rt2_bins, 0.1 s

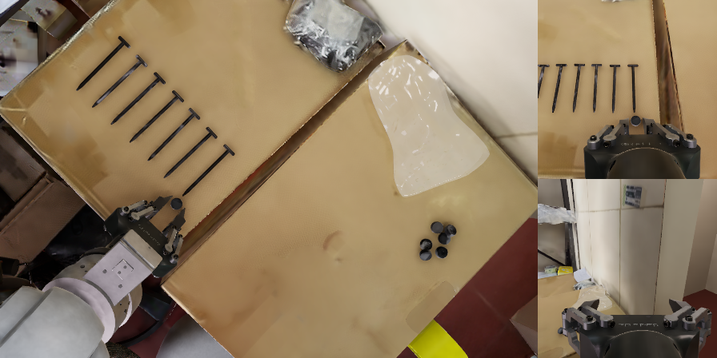R 420 -334 205, 93 27 -25, 27 -96 0, 102. L 522 183 11, 32 -32 -89, -70 -71 1, 21. Camera 596 150 729, -5 -12 -99, 1 -99 12

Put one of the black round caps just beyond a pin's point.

0 128 128 128 128 128 128 0 128 128 128 128 128 128 184
